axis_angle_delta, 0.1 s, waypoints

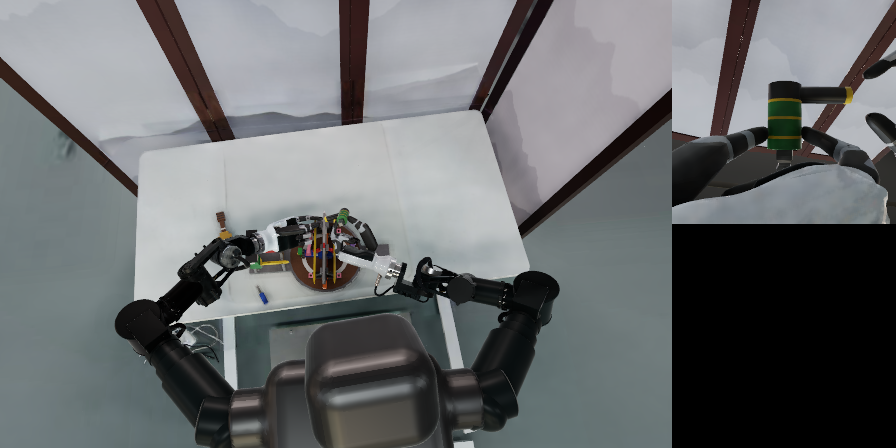R 418 -16 282, 96 17 22, -8 93 -36, 24, tips -30 131 184, -35 171 192, -34 130 137, -57 133 135, -75 133 133. L 437 48 242, 14 -91 39, 68 -20 -71, 27, tips 47 128 182, 54 171 190, 48 129 136, 70 130 131, 89 132 128. Camera 40 19 1244, 36 -2 -93, -8 -100 -2

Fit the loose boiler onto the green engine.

right position: 0.1 -0.1 0.1; rotation: 0.83 -0.08 -0.55 0.5; gripper: 0.0; thumb: -0.1 -0.2 0.1; index: 0.0 0.0 0.0
left position: -0.1 -0.3 0.2; rotation: 0.42 -0.44 -0.80 0.9; gripper: 3.0; thumb: 0.0 0.1 -0.1; index: 0.0 -0.2 0.0; ring: 0.0 0.0 0.0
